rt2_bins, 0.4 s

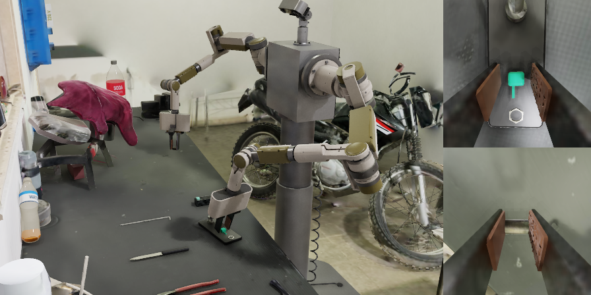R 398 -502 60, 7 12 -99, 82 -58 -1, 24. L 426 271 32, 9 -33 -94, -96 -27 0, 33. Camera 934 1681 874, -32 -88 -34, -94 34 0

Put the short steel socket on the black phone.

0 131 204 141 138 120 145 253 145 153 159 127 128 127 142
